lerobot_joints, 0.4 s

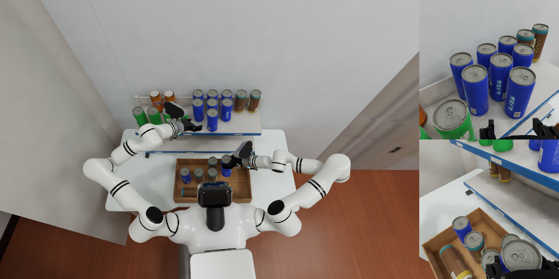R joints 54 39 -149 -126 74 22 31, 336 -87 271, 38 56 -74, 76 -65 -10, 56. L joints -65 -53 106 101 94 67 -207, 462 73 448, 59 -46 -66, -61 -79 1, 61. Camera -150 29 1319, 51 -2 -86, -5 -100 0
{"right_j1.pos": 53.7, "right_j2.pos": 38.7, "right_j3.pos": -149.1, "right_j4.pos": -126.3, "right_j5.pos": 73.5, "right_j6.pos": 21.6, "right_j7.pos": 31.0, "right_grip.pos": 91, "left_j1.pos": -64.9, "left_j2.pos": -52.8, "left_j3.pos": 106.4, "left_j4.pos": 101.1, "left_j5.pos": 94.5, "left_j6.pos": 67.4, "left_j7.pos": -207.3, "left_grip.pos": 99}

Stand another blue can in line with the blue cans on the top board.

{"right_j1.pos": 60.5, "right_j2.pos": 35.3, "right_j3.pos": -144.6, "right_j4.pos": -126.0, "right_j5.pos": 77.2, "right_j6.pos": 26.4, "right_j7.pos": 36.6, "right_grip.pos": 24, "left_j1.pos": -46.4, "left_j2.pos": -53.9, "left_j3.pos": 105.6, "left_j4.pos": 113.4, "left_j5.pos": 101.0, "left_j6.pos": 56.3, "left_j7.pos": -205.3, "left_grip.pos": 100}
